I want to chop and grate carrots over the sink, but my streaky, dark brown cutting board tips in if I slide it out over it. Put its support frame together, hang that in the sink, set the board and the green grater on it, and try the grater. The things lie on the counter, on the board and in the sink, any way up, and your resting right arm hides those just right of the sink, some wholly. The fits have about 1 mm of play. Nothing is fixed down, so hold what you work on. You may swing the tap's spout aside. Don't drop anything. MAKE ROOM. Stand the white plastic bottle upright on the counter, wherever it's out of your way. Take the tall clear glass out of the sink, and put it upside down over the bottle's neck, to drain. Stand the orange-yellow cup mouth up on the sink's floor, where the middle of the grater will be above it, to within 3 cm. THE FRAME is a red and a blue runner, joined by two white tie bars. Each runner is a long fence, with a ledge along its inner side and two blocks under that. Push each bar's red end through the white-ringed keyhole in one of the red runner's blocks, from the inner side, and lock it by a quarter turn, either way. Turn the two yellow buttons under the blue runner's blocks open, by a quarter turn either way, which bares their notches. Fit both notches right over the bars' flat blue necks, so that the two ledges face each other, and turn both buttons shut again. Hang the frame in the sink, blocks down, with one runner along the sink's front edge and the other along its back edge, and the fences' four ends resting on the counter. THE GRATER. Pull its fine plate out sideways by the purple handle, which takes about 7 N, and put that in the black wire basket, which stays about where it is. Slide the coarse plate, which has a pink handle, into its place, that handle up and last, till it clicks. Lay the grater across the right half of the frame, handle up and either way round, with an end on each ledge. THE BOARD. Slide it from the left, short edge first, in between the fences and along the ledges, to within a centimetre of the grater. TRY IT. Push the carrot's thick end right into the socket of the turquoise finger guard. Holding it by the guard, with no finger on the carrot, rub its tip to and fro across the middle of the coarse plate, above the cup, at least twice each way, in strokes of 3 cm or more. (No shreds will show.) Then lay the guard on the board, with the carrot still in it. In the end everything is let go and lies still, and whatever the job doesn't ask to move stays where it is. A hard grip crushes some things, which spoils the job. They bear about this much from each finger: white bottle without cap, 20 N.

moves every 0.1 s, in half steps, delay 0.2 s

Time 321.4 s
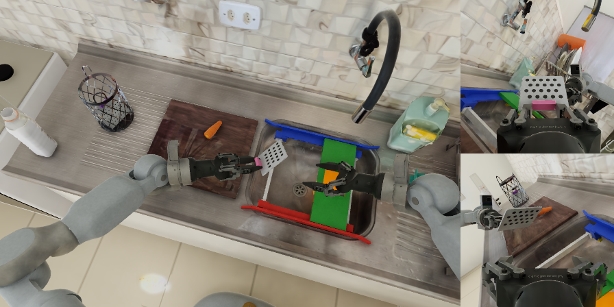C566 R554708323417543535553545572101e643661216 L521702334599504509510446416040e390669260

R555522501504482464500 L531524515526518523490
R553520502503482467500 L531530515524518524490
R555520501503482467500 L532532513523518522490
R556520502505480466500 L533530514523518522490
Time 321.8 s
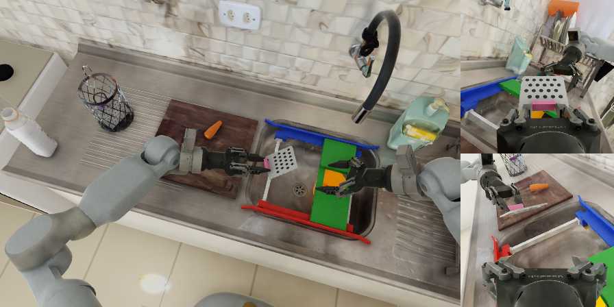C566 R564712322424559526552531580101e643651221 L527707335598518499506461408040e396673266

R555520501504480469500e490446528 L532534513522520525490
R556520500504480469500e489446526 L534530514524520524490
R565524499504480464500 L533532514523518522490e551500541
R561522500503480467500 L531534511523520522490e552500538
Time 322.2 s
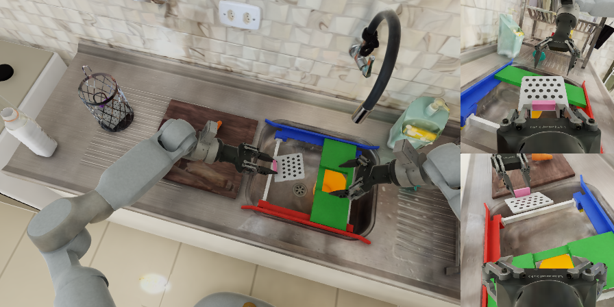C566 R577718321438577516544517588101e641642227 L535715336592538488496479402040e407672277

R554524499502482470500 L532530513520518521490
R549522499502486474500 L528522515518514517490
R538518498500488479500 L519520510515512515490
R525520500500492487500 L513516507511508512490
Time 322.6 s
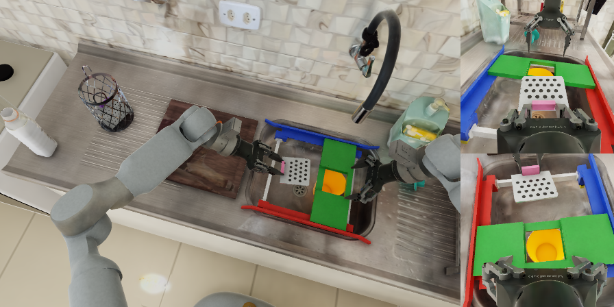C566 R589723321456589510534506594101e639636231 L542722338582554483484493402040e416671284

R513520502501496493500 L511510508509506509490
R510520502502498495500 L508508507506504506490
R507518501500498496500 L507506505505504504490
R504514500500498496500e495492507 L506506506505504504490
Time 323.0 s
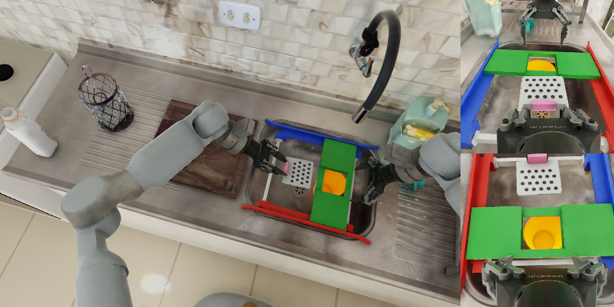C566 R594727321463593508529503596101e638635233 L545725339577561482479499402040e421670288

R503512501 L505504504504504503490
R506510503501498497500 L505504504504502503490
R505512502501496497500 L503506505505502504490
R505512502 L506504506505502504490
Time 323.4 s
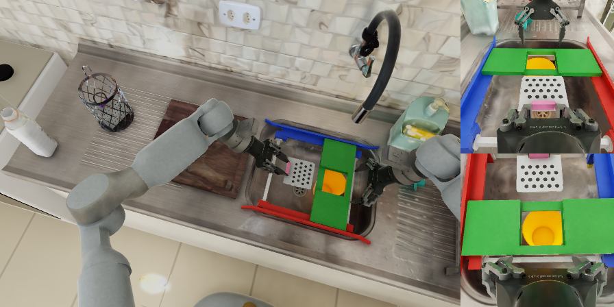C566 R595730320466594508528502596102e638634234 L546726339574564482475501403040e424669290

R503508501 L505500504
hold
hold
hold
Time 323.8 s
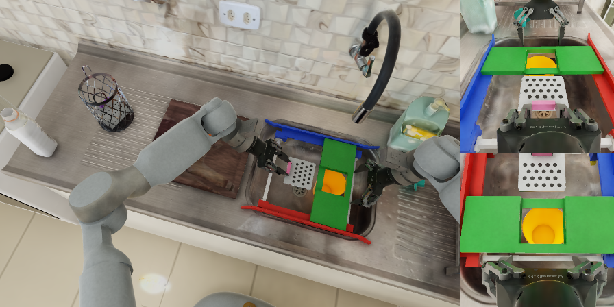C566 R596732320466594507526502596102e637635234 L547727339573566482474502403040e425668290

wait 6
L504500500
L508500498
L512498496
L511498494499502498490
L512498493
L513500495
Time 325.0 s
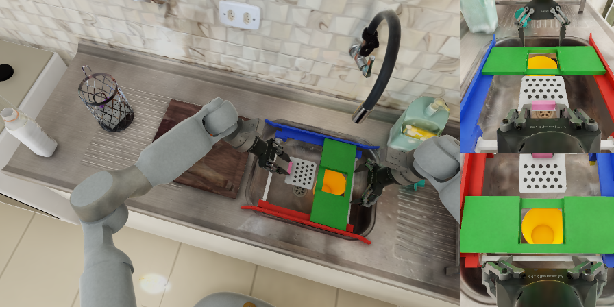C566 R596732321467594508526502596102e637635234 L548727339573566482475502403040e426668291

L513500495
L513500495
L511500494
L511500494
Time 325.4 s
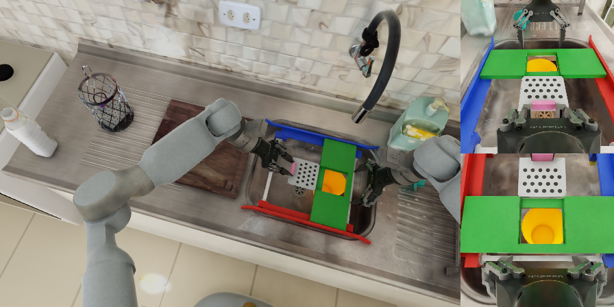C566 R596732321467594508526502596102e637635234 L550727339573566482474502403040e427669291

L511500494
L514502493
L509502495
L504500495
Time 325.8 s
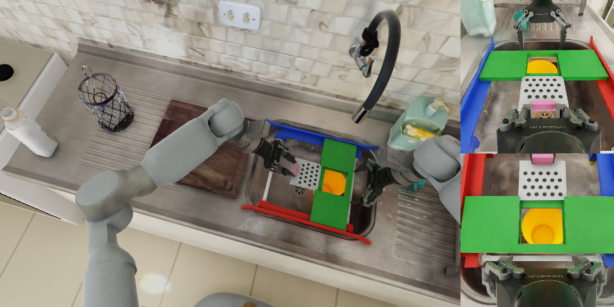C566 R596732321467594508526502596102e637635234 L552727338573566482474502403040e428669291

hold
hold
R500502500 L531500490
R499504498501500497500 L559500483
R499504498 L550500483
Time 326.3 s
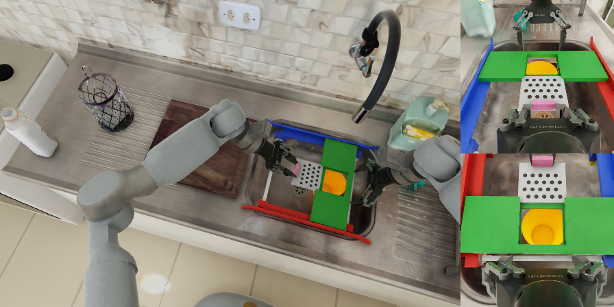C566 R596732321467594508526502596102e637635234 L553727338573566482474502403040e429669292

R498500496 L540500486
L542500489
L548500484
L528500492e520512499
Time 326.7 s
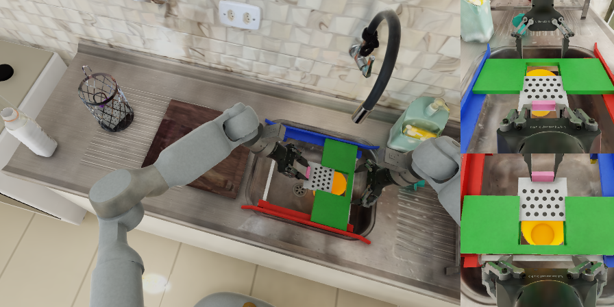C566 R596733321468594508527501596102e637635234 L563727335573566482474502403040e435671293

L522500495e515512499
L523500492
L523500492
L518500495
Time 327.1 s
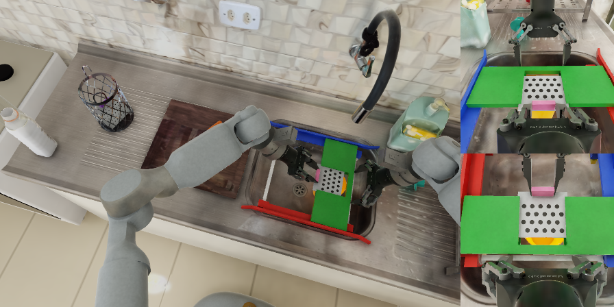C566 R596733320468594508527501596102e637635234 L569727333573566482474502404040e439672294

R496500500 L519498492
R496500500 L517498493
Re496490505 L509500495
Re496490505 L507498496
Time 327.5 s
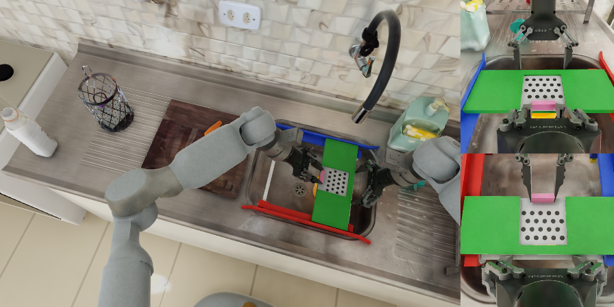C566 R596733320468594508527501596102e637634234 L572727332573566482474502403040e442673294

R496498500 L501498497
R496498500 L497498499
R496498502 L493498499
L495500498
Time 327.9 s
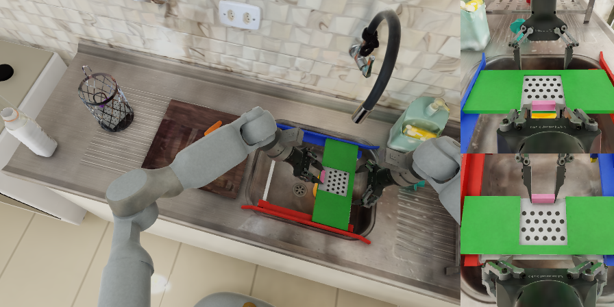C566 R596733320468594508527501596102e637634234 L573727332573566482474502403040e442673294

hold
hold
hold
hold
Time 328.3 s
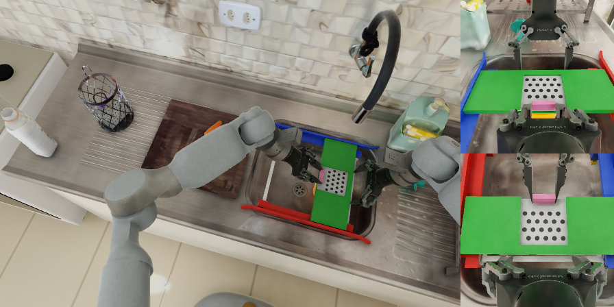C566 R596732320468594508526501596102e637633235 L572727333573566482474502403040e441673294

hold
L501500497499500498520
L501500497500500500520
L500500500500500500518
L499500503500500500507
L500500504
hold
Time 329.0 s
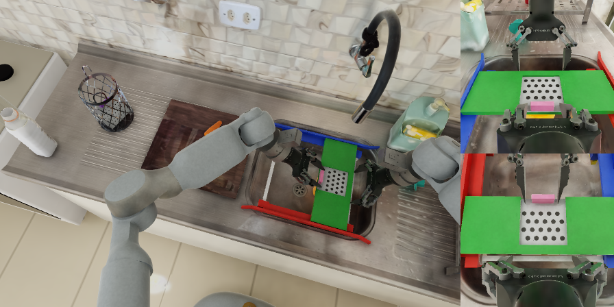C566 R596732320468594508526501596102e637633235 L572727332573565481474502404058e441673294

hold
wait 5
L482470505
L464440510
L471450513
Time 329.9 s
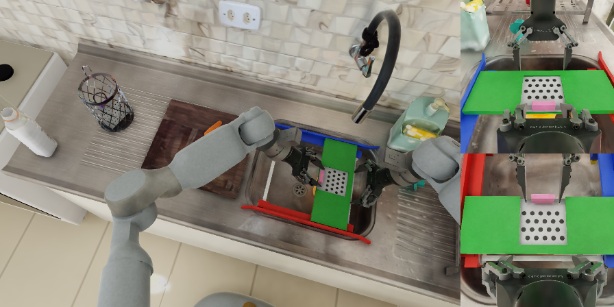C566 R596732320468594508526501596102e637633235 L572727332573565481474502404059e441673294

L491480505
L499504494
L498504496
L498504496
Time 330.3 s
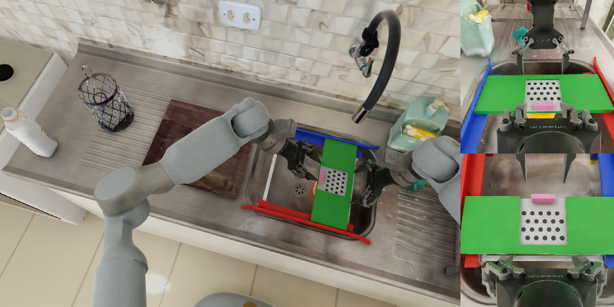C566 R596732320468594508526501596102e637633235 L567719334574565482474503404059e437669294

hold
hold
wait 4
L475498509508504503460
L449498515518508504460
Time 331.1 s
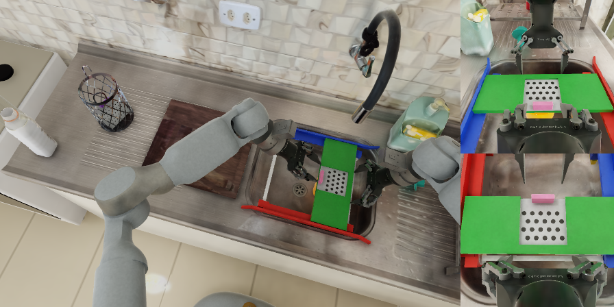C566 R596732320468594508526501596102e637633235 L567720334573565481474502404059e437669294

L436494525523510506460
L436492520523512506469
L435492518522512504481
L432494520522512504493
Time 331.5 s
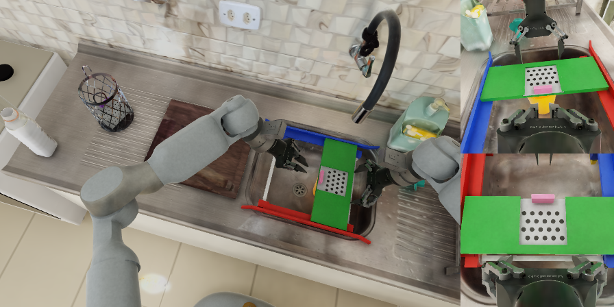C566 R596732320468594508526501596102e637633235 L557720337570570485468512406013e430666293

L433496519523512506500e458494484
L436492520523512506500e459496483
L438490519522512504500
L432492522525512505500
